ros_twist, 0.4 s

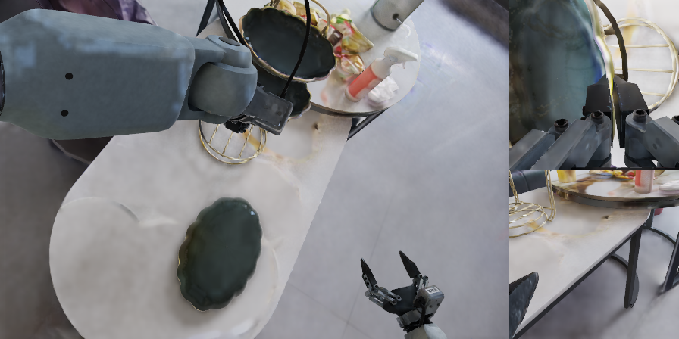R 420 -448 138, 88 37 -29, 39 -92 2, 101. L 592 -88 213, 47 -37 -80, -84 9 -54, 3. Camera 145 65 842, 45 -25 -86, 17 -92 35

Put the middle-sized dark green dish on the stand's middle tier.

right_twist: {linear: {x: 0.000, y: 0.000, z: 0.000}, angular: {x: 0.00, y: 0.00, z: 0.00}}
right_gripper: {position: 0.101}
left_twist: {linear: {x: 0.002, y: 0.000, z: -0.006}, angular: {x: 0.00, y: 0.00, z: 0.00}}
left_gripper: {position: 0.000}
